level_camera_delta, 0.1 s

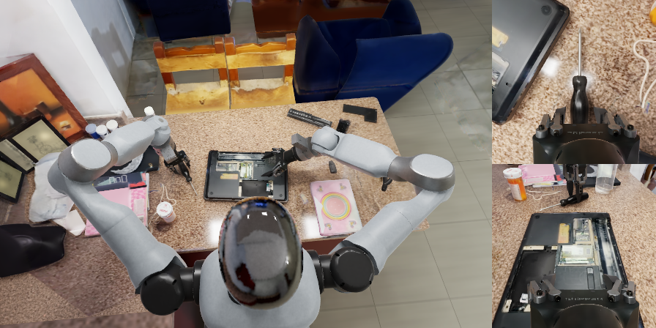R 43 1078 597, -74 67 4, 5 0 100, 79. L -292 1118 605, 15 99 0, -86 13 -49, 48. Camera 1139, -2 87 49, 100 2 0

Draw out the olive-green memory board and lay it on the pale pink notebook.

R500500500500500500499 L503477499500496499501
